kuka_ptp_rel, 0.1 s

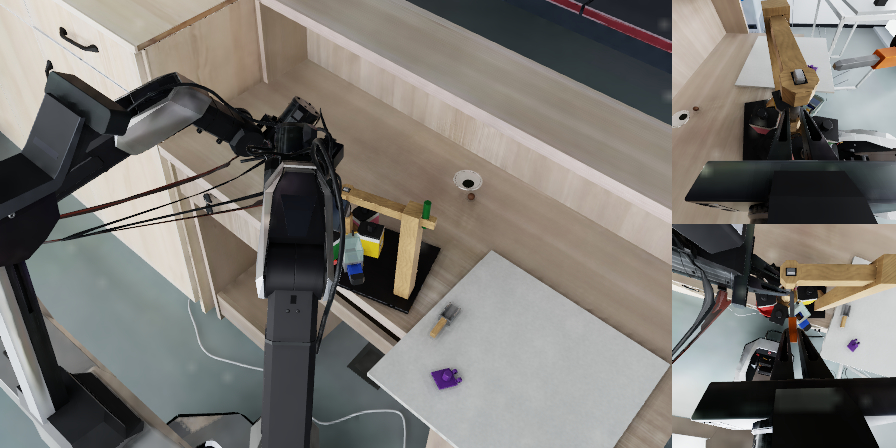R joints 42 122 -87 17 -22 17, 404 -52 245, 56 12 -82, 27 -96 4, 9. L joints -24 153 -113 -3 -53 39, 481 -25 177, 6 -93 -37, -100 -7 1, 12. Camera -151 -547 1073, 50 43 -75, 65 -76 0

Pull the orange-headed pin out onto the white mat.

R: GRIP(0.0)
L: PTP_REL {A1 0.00, A2 0.25, A3 0.18, A4 -0.41, A5 0.00, A6 -0.01}
L: GRIP(0.0)
